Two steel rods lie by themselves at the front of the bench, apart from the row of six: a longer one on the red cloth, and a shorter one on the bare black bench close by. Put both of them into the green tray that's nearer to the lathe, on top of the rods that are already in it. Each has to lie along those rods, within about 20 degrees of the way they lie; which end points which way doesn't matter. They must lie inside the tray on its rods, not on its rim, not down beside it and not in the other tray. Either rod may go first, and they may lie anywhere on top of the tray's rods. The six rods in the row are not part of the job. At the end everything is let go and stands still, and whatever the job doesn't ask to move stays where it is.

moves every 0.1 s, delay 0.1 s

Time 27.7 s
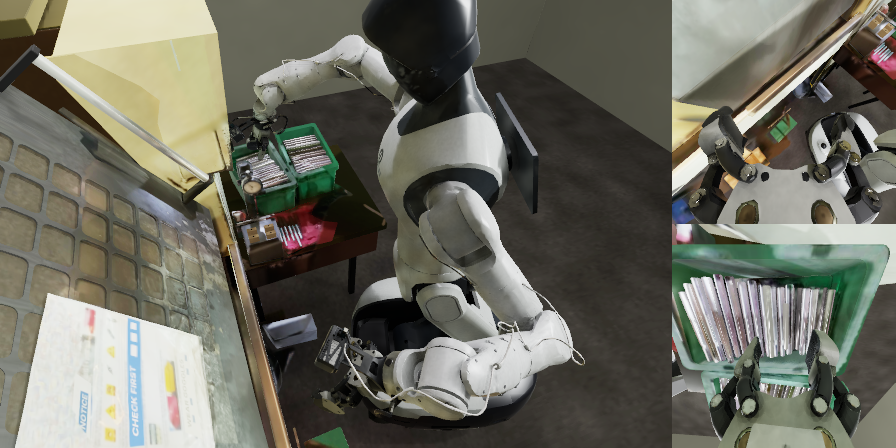C547 R424727549470594483449499586065e516638556 L495689327426561529534497594120e603687343

R503485502500500501531
R503485503500500500520
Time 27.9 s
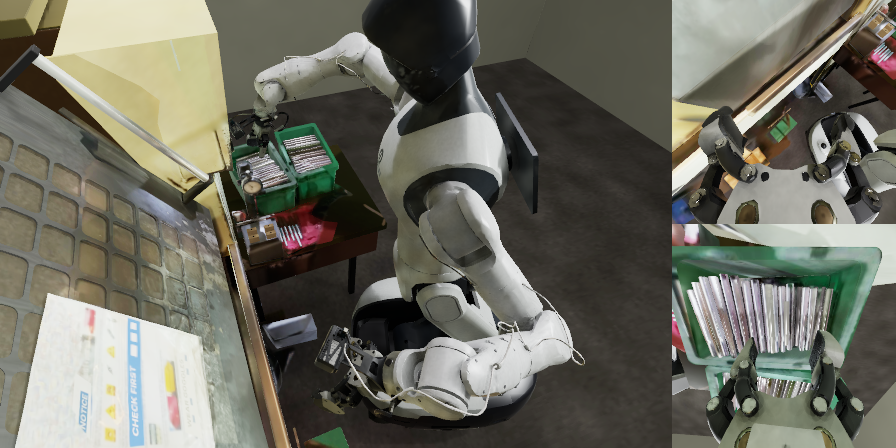C547 R425724549470594483449499586092e517637557 L495689327426561529534497594120e603687343

R503485503
R501490501
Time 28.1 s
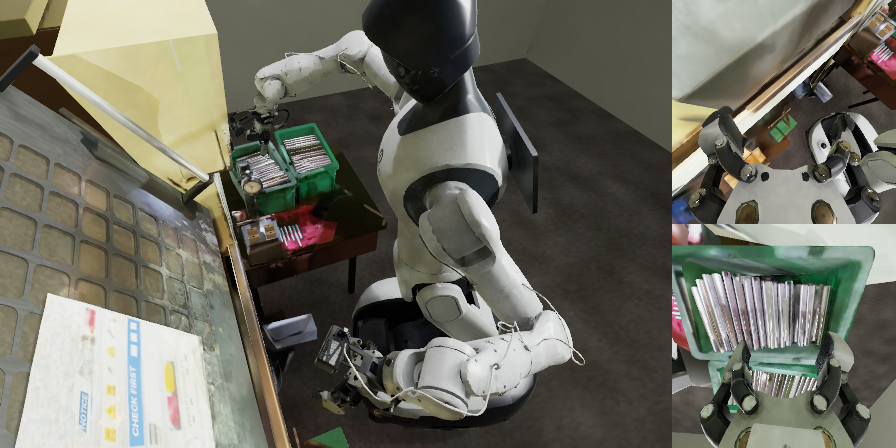C547 R425721550470594483449499586096e518636558 L495689327426561529534497594120e603687343

R500496500
hold
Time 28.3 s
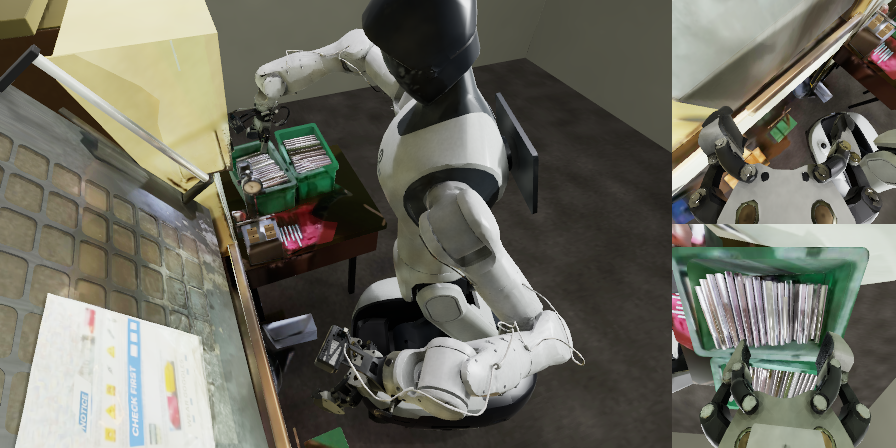C547 R425720550470594483449499586096e519636558 L495689327426561529534497594120e603687343

hold
hold
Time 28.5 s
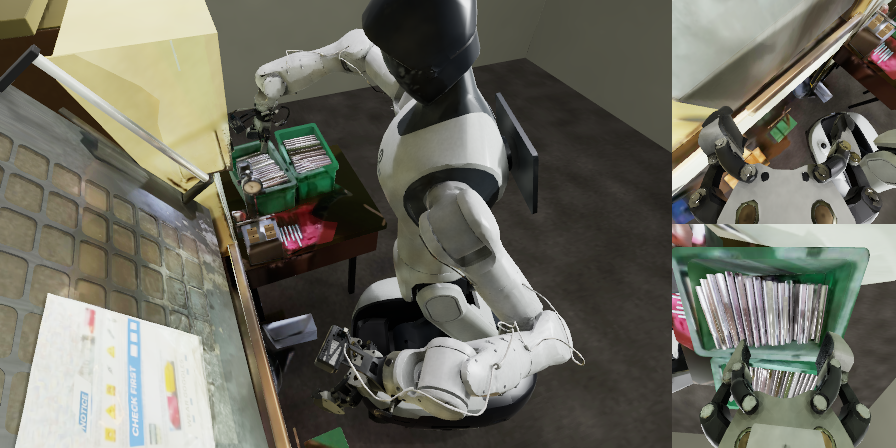C547 R426720550470594483449499586096e519636558 L495689327426561529534497594120e603687343

hold
hold
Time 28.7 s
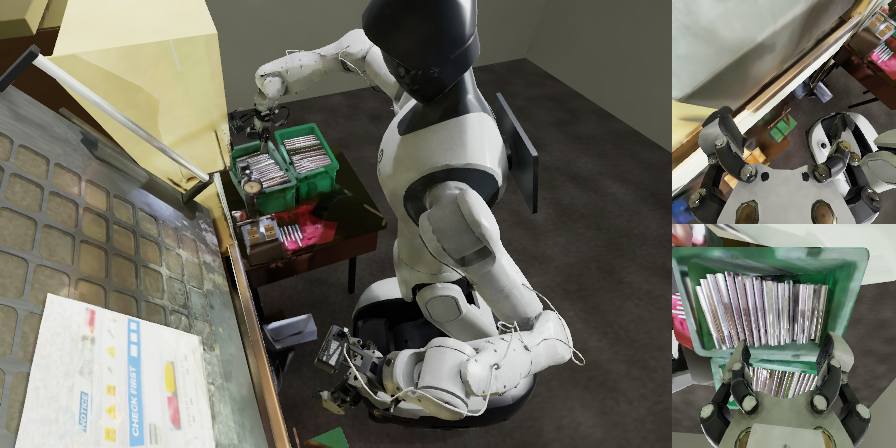C547 R425720550470594483449499586096e519636558 L495689327426561529534497594120e603687343

hold
hold
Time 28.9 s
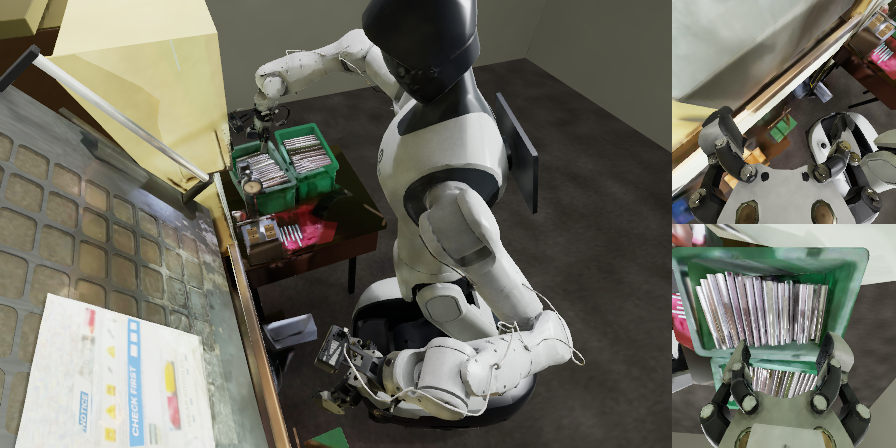C547 R425720550470594483449499586096e519636558 L495689327426561529534497594120e603687343

hold
hold
